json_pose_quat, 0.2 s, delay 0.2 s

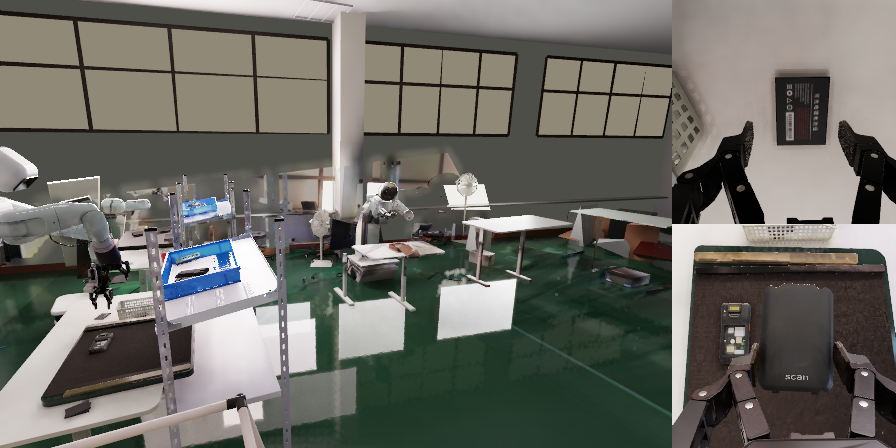R 455 34 376, -2 58 -82, 100 4 1, 60. L 232 506 54, -2 -9 -100, -96 30 -1, 67. Camera 898 -1632 938, 32 92 -21, 95 -33 0
{"right": {"position": [0.455, 0.034, 0.376], "rotation": [0.215, -0.660, -0.688, -0.212], "gripper": 0.060}, "left": {"position": [0.232, 0.506, 0.054], "rotation": [0.033, 0.593, -0.804, 0.030], "gripper": 0.067}}

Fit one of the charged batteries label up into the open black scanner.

{"right": {"rotation": [0.216, -0.660, -0.688, -0.213], "gripper": 0.048}, "left": {"position": [0.229, 0.508, 0.053], "rotation": [0.035, 0.595, -0.802, 0.027], "gripper": 0.066}}
